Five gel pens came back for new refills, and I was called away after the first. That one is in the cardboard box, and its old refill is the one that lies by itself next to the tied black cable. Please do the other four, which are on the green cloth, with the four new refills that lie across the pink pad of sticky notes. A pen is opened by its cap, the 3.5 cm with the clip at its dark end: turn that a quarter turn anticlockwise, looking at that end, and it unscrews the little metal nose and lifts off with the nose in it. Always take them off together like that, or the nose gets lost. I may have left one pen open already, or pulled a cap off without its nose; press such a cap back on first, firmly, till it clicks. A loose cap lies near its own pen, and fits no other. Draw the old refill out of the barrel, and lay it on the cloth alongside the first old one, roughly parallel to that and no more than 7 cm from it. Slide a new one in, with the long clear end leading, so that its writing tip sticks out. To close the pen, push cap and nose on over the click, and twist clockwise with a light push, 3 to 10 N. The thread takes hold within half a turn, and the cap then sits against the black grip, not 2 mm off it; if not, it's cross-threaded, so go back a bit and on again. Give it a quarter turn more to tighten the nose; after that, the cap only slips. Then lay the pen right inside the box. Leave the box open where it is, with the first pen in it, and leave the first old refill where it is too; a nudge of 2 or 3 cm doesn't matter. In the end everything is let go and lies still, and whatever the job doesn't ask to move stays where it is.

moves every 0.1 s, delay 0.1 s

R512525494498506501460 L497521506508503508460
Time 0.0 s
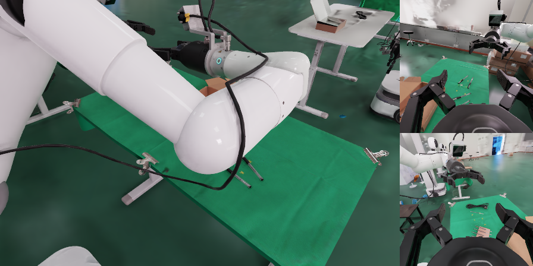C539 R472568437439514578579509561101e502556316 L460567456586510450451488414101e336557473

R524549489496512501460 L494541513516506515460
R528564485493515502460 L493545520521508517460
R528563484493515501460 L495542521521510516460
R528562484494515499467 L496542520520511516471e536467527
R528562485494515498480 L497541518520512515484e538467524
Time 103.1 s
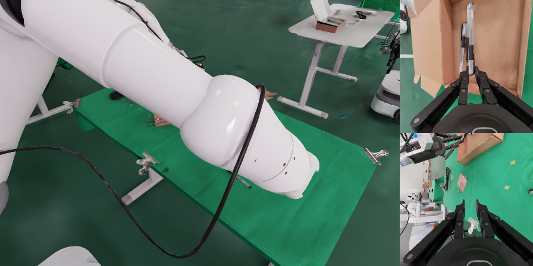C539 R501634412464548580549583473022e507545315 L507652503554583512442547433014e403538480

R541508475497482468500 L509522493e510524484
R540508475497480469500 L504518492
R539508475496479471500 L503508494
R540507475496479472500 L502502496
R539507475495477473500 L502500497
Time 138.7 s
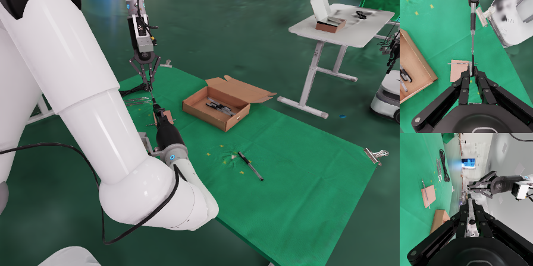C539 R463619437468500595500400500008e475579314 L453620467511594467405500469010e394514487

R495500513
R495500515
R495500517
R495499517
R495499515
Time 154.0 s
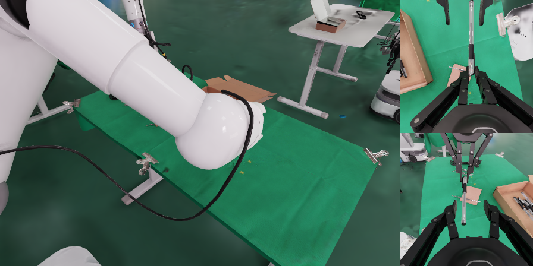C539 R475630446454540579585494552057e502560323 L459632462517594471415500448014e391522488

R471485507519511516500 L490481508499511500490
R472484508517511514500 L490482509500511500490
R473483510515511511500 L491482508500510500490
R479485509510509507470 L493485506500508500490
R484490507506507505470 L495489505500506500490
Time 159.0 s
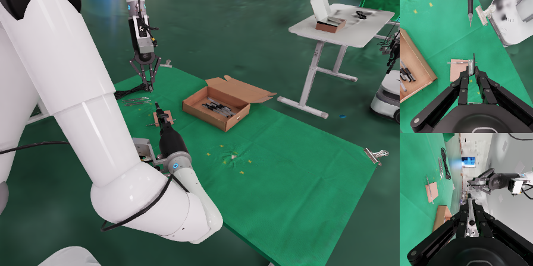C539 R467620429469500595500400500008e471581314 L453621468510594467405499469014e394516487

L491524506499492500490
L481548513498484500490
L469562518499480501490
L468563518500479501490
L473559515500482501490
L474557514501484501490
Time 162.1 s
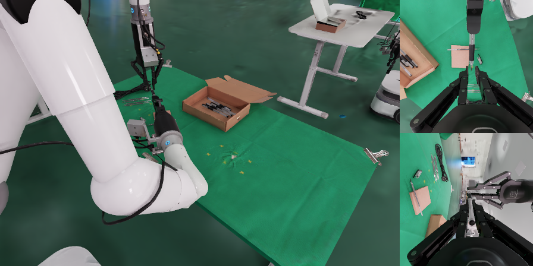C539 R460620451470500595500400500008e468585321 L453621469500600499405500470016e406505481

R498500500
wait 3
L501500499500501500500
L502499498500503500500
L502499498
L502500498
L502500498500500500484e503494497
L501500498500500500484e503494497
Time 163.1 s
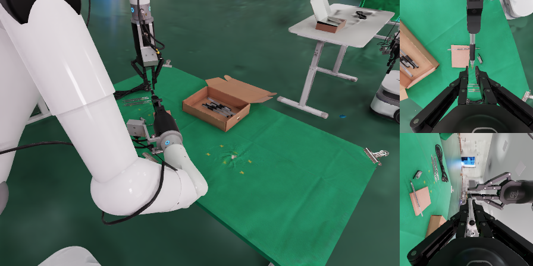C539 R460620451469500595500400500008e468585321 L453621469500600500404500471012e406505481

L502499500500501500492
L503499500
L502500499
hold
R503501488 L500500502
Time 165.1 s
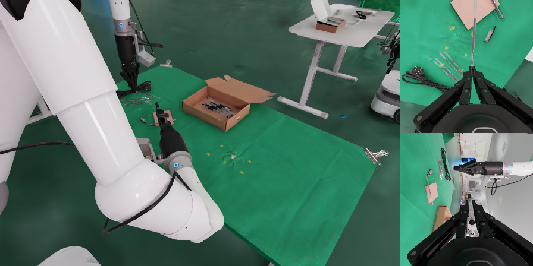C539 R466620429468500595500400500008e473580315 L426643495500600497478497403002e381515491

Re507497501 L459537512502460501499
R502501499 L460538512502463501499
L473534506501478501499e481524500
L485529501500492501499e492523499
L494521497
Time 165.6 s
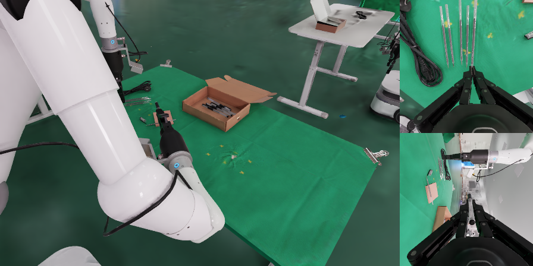C539 R466620429468500595500400500008e474579314 L413658501500600501527501404002e370523492

L494514498
L498507499
L498503500
L498501500
L498501499
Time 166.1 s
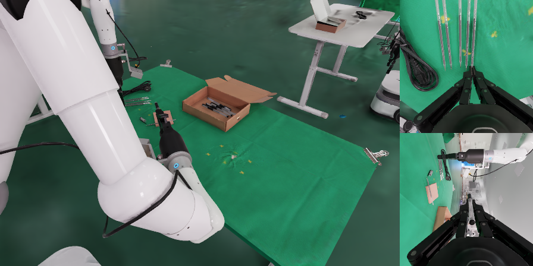C539 R466620429468500595500400500008e474579314 L412663500500600500529500404002e370527492

L498501499
L498501499
hold
L499500500500500500514
L499500500500500500510
L499500500500500500507
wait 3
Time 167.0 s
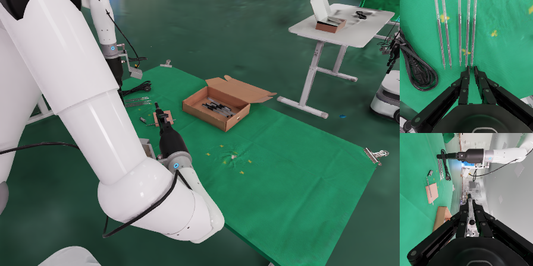C539 R466620429468500595500400500008e474579314 L412663500500600500529500404011e372526491

L506485495
L512470490499500500500
L529476480498500500500
L542489471498499501500
L548497462498500501506
L548498461499501500506
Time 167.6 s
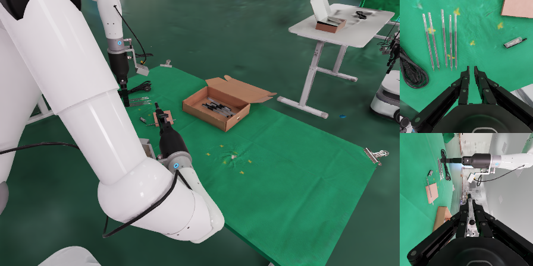C539 R466620429468500595500400500008e474579314 L422655491498600498531498405012e380523491

L547499460
L546499460
L545499461501501499500e541511483
L543500461e538512481
L530501469501502499500
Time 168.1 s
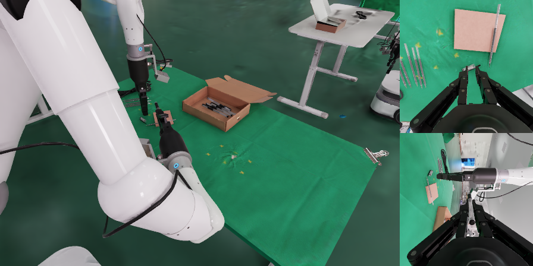C539 R466620429468500595500400500008e474579314 L446655471500600498533499405017e400525484

L521501479
L511500490
L504500496
hold
hold
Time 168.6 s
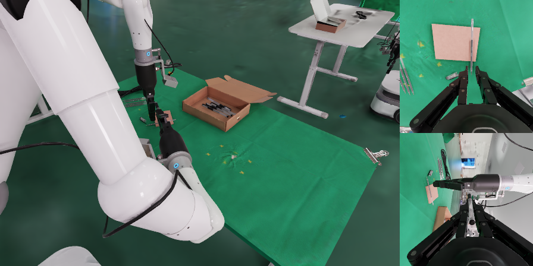C539 R466620429468500595500400500008e474579314 L452655466500600499531499405017e407527481

L500505500
L501510499501499500500
L501513499
L501514498
L500511499
L500508498e498514498
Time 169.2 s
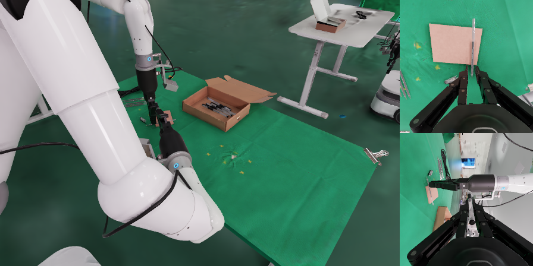C539 R466620429468500595500400500008e474579314 L452660466500600500532500405017e408530480

L500504499500500500483e498511499
L498503499500499500483
L498501500500500501491
hold
hold
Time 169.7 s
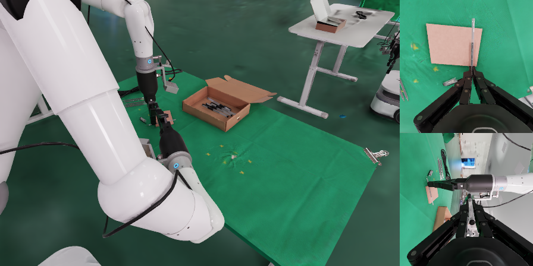C539 R466620429468500595500400500008e474579314 L452661466500600500532500405002e408532479

hold
R500500502 L499480501500506500499
R499500504 L499459502499512500499
R498500504 L503453509500526500499
R497500504 L503458514500538500499
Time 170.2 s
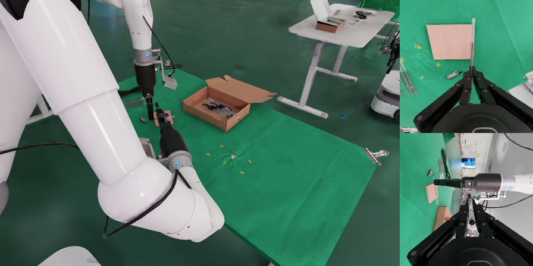C539 R466620430468500595500400500008e474579314 L451652465499600499516499401002e407527481

R497500503 L502463512500542500499e495481504
R498501501 L502464513500541499499e494482504
L501466513500541499499
L500465512500541499499
R498499500 L501464512500541499499
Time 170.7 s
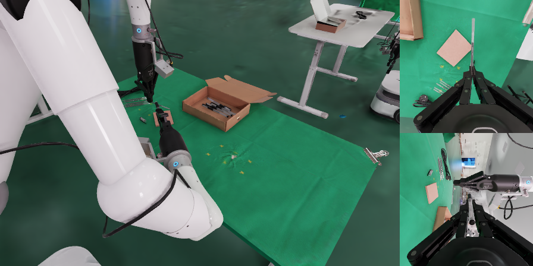C539 R466621431469500595500400501008e474579314 L450633471498600499435498424002e405516482

R498499500e505498500 L501464512500542499499
Re505498500 L504470503500533499499
R502500500 L506476495501525499499e502475496
L507487490500514499499e504479495
L507493492501504499499
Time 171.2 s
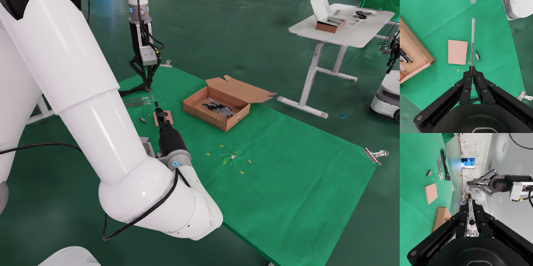C539 R466620431468500595500400500008e475579314 L451621471499600500405499468002e404507482

L504497497
L502499499
L502499501
L502499500
hold
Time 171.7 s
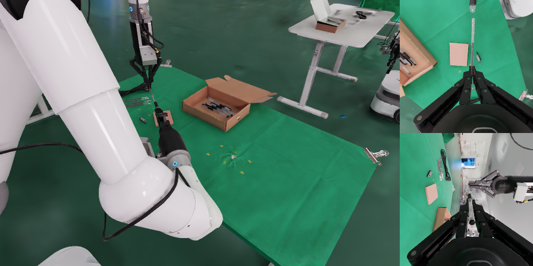C539 R465620431468500595501400500008e475579314 L452620470499600500405499469002e405505481

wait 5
R499499503
R497498506
R497499506
R497501505
R498501505493500523493
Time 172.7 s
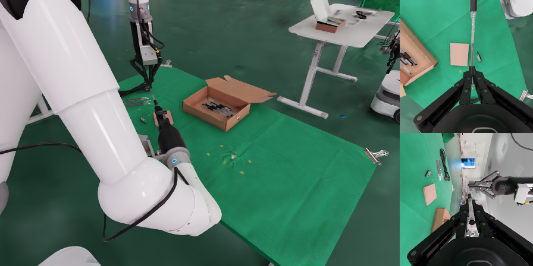C539 R465620433468500595500400500008e475579314 L452620470499600500405500469002e405505481

R497500504486500546493
R498499505484500552493
R499500505483500552493
R500500503490500529493
R500500500498500506493
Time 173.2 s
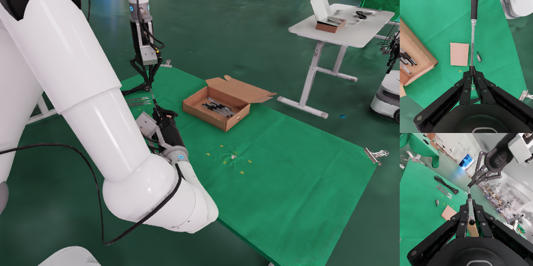C539 R464620435469499595569431522008e476579315 L452620470499600501405500469002e405505481

hold
hold
hold
hold
R496500511505500484493
R493500521510500468493
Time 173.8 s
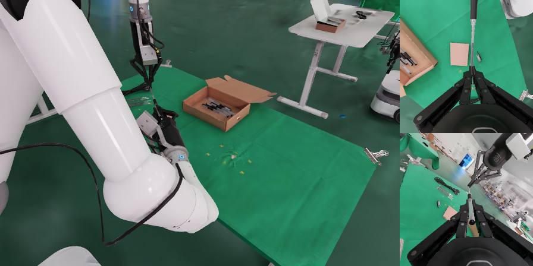C539 R464620436469499595567429521008e476579315 L452620470499600501405500469002e405504481

R489500531513500462493
R487501536513500459493
R489500533511500466493 Le499492499
R492500525509500472493 Le499491499
R496500513505500485493 L501499501500500499517
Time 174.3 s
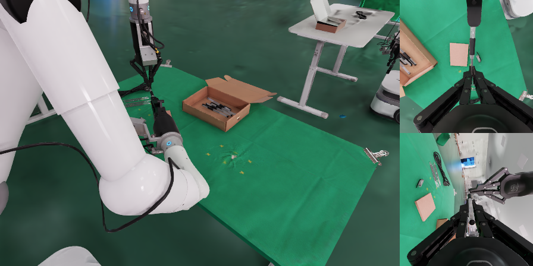C539 R459620450468500595508400503008e472582320 L452620470499600500405499469002e405504481

R499499505502500497493 L500500500500500500517
L499500501500500500513
hold
hold
hold
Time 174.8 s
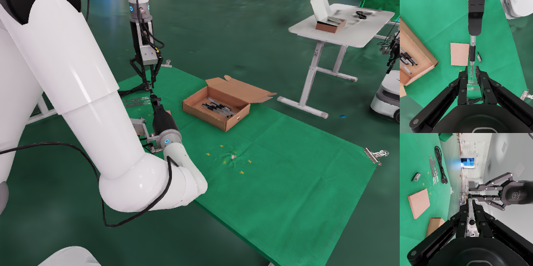C539 R458620453468499595501400500008e471584322 L452620470500600500405500470017e405502481

hold
R503500489 L498493504
R506500479 L497486508
R515503457 L492495516495493498508
R521503441 L488507521491487495508
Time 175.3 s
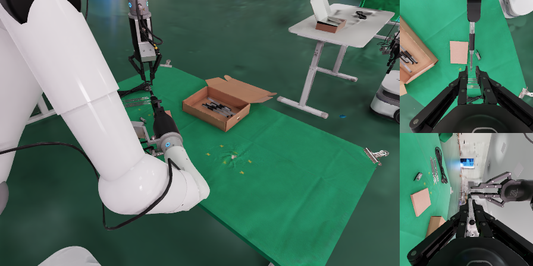C539 R460619444468499595500400499008e472582319 L451617472501600498405500469020e400504483

R519503450 L481532517488484495506
R512501467 L480550505486485495500
R506499485 L477560499486485496500
R503500495 L477560499487484496500
R502498500 L482555499490485495500
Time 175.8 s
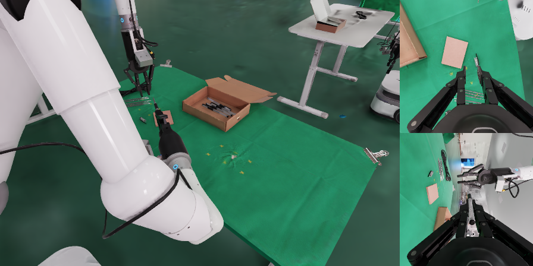C539 R466621429468500595501400500008e475579315 L444636477512597481414500449025e384517490

L485550498492486495500
L490536498495491497500
L493524498497494498500
L500510498498497499500
L499504499
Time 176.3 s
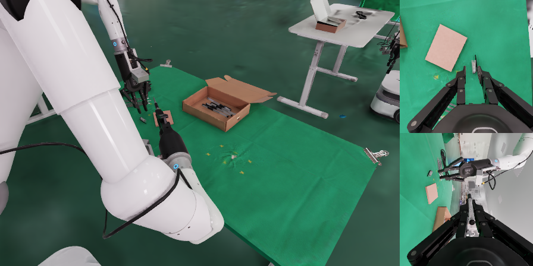C539 R466620429468499595500400500008e475579315 L440654477522594474424500435025e372531491

hold
L501500498
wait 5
L497506497500496500500
L494512495500492499500
L491517497501494500500
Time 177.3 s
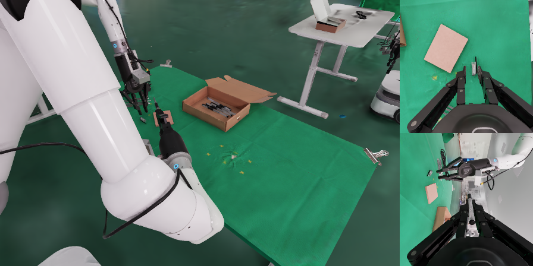C539 R466620429468499595500400499008e475579315 L440656475525594475428500430025e371533490

L492519500501496501500
L497515500
L498512499
L498507501500501500474
L499503500500501500474
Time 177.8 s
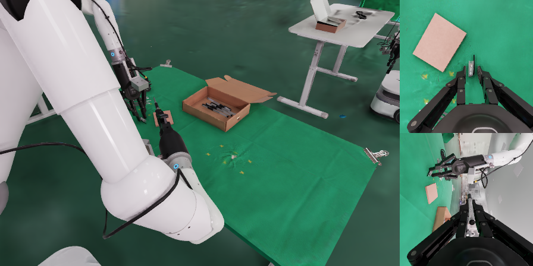C539 R466620429468499595500400499008e475579315 L438662475525594476431500428020e368536490

L500500500500500500485
L500500499500500500487
L499500499500500500487
L499500500500500500487
L501480500500502500490
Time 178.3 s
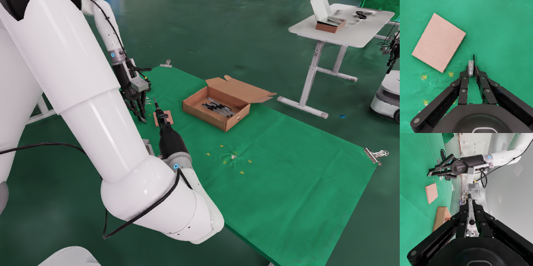C539 R466620429468499595500400499008e475579315 L438662475525594476430500428014e369535490

L503460500500504500490
L516445498500513499490
L525442497500522499490
L533441493500525499490
L534441489500526499490
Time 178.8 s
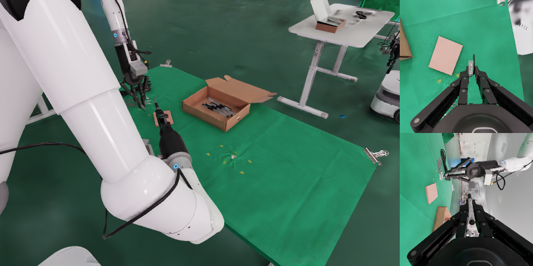C539 R466620429468499595500400499008e475579315 L442642473518594470416499446014e376526491

R498500505e503497497 L528448487501520499490
R496500510e502497497 L523455485501514499490
R496501511 L512471489501507499490
R497501509499500499493 L508482493
R497500506e498499497 L502492497
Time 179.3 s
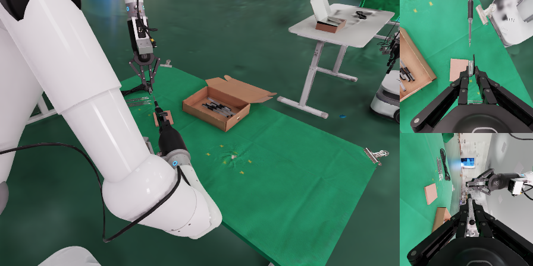C539 R465620433468500595500400500008e476579315 L452622468511594467405500469014e394515488

L501496500
R500502499
hold
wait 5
R497498502
R495496505
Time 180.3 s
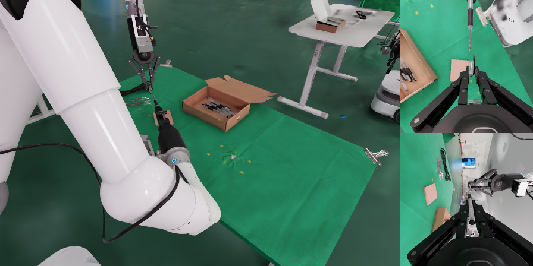C539 R464620434468500595500400500008e475579314 L452620467511594467405501469014e393514488

R496497508
R498500510
R497501512
R495500514
R494499516
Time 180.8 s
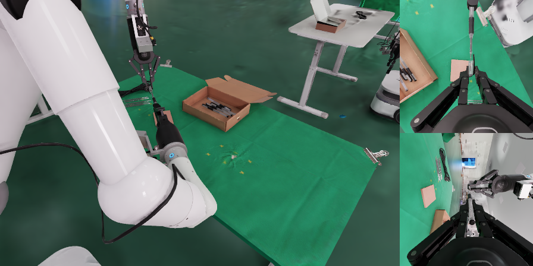C539 R462620439468501595500400501008e474579314 L452620467511594467405501469014e393514488

R495499517
R495499516
R496499515
R496500513
R496501512
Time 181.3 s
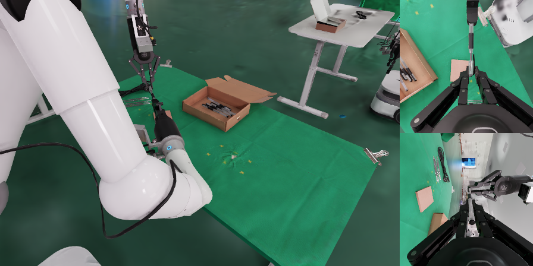C539 R461620446468501595500400501008e474581317 L452620467511594467405501469014e393514488

R496501510
R496500509
R496501509
R497501509
R497500507
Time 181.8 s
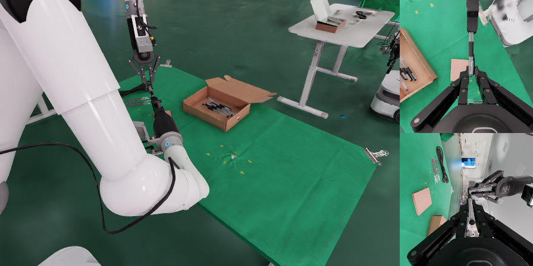C539 R459620449468500595500400500008e473582319 L452621468511594468405501469014e393514488

R497500506 L501499497
R498500504 L501500498
R499500503 L501500498
R499500502 L501500498
R499501502 L501500497
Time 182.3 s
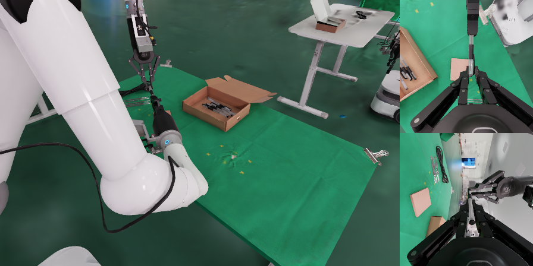C539 R459620451468500595500400500008e473582320 L452621468511594468405501469014e393514488

R499501502 L501500497
R499500501 L501499497
L501499497
L501500497
R499500502 L501500497
R498500503 L501499497
R498500503493500523493 L501499497
R499500502486500546493 L501500497
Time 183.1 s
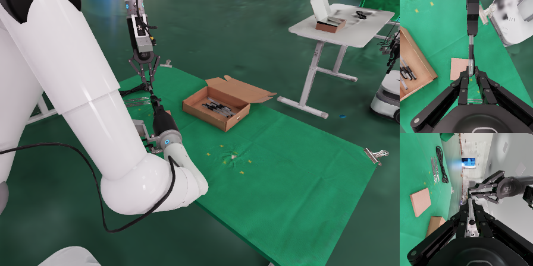C539 R459620451468500595507400503008e473582320 L452621468511594468405500469014e393514488

R500499501484500552493 L502499496
R500499501483500552493 L502499496
R501499501483500551493 L502499497
R501499501483500551493 L503499497
R501500501483500552493 L503499497
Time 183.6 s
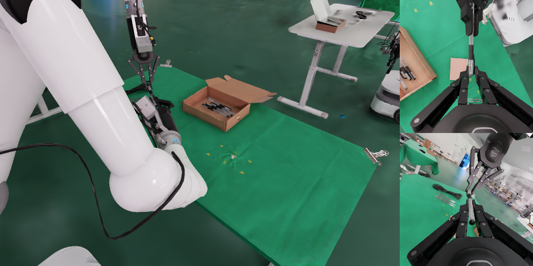C539 R459620451469499595585454527008e477581321 L452621468511594468405500469014e393514488

R501500501484500552493 L502499497
R501500502484500551493e503499502 L502499497
R501500502483500551493 L502499498
R500501501483500551493 L501500498
R500501501483500552493 L501500498
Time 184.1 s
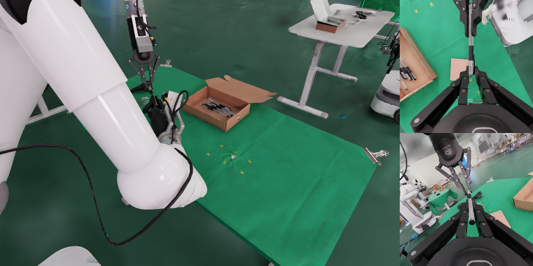C539 R459620452471499596574563523008e481579321 L452621468511594468405500469014e393514488

R500501501483500552493
R500501501484500551493
R499501501484500551493
R499501501483500552493
R499501501483500552493
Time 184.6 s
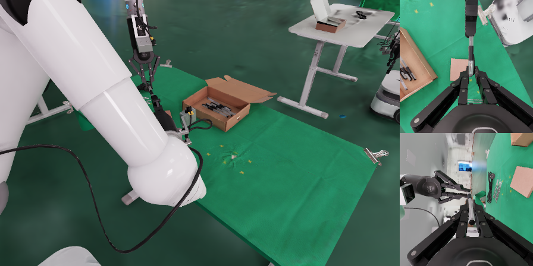C539 R459621451471500596485599495008e485577323 L452621468511594468405500469014e393514488

R499501501483500552493
R499501501483500552493
R499501501484500551493
R499500501491500528493
R499500501498500506493
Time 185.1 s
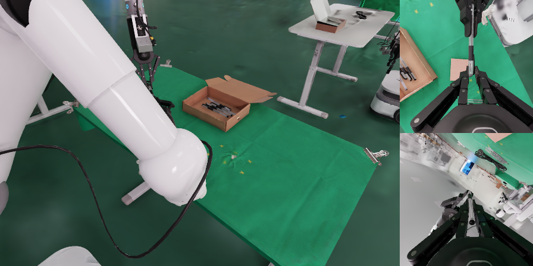C539 R459621451471502596419553474008e489575325 L452621468511594468405500469014e393514488

Re497502498
hold
hold
R498500502
R499500501
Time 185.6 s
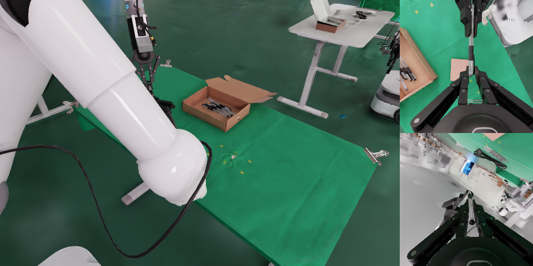C539 R459621451471502596417550474008e488575324 L452621468511594468405500469014e393514488

hold
R499500501500500500519
R499500501500500500519
R499500501500500500516
L497502507
L497502506
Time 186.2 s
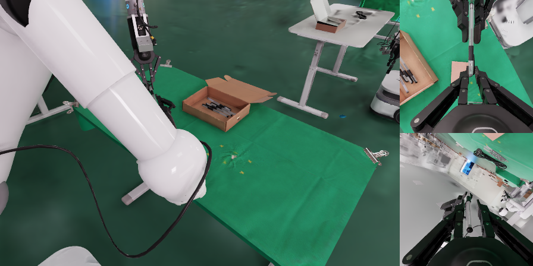C539 R459621452471502596417550474026e488575324 L453620466512594466405501469014e394514488

L498501504
L498501502
R502500494 L504510503
R503500489 L510519504
R511500474502500492500 L523533509502493499490
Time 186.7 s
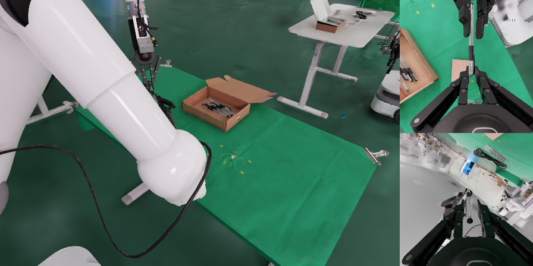C539 R459621450471501596417550474026e488574322 L455623469512594468405501469014e395516487

R517499462504501485500 L533542513503487498490
R521499463507503472500 L542534525505484495490
R519498471509503462500 L549524533507482493490
R518496476509503460500 L553516539507482490490
R518496477508503460500 L552516539507482490490
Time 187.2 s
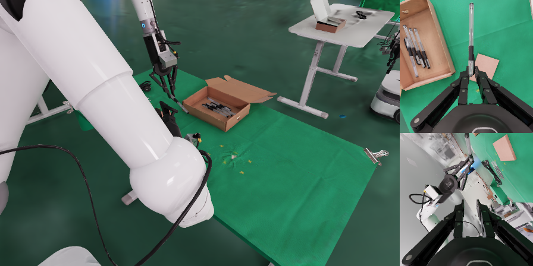C539 R467620436475503597450585485026e487570314 L474637481527594481417512446014e400524485

R517497477507503460500 L549518537506482490490
R517498478506502459500 L548520533506485490490
R517498478505502459500 L534527522504490493490
R518497478505502459500 L523533510502494496490
R517498478504502460500 L514534500
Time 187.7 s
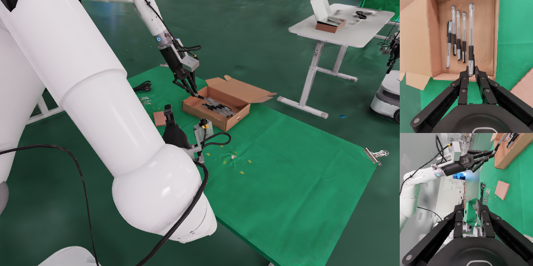C539 R476617426483506598524597498026e485564303 L496647498544590499437530428014e404533481

R516498478504502461500e488490480 L511532495
R511499483502501472500 L508523492
R507500488501501483500 L507516491
R503500495500500492500 L505507494
R501500498 L503502497
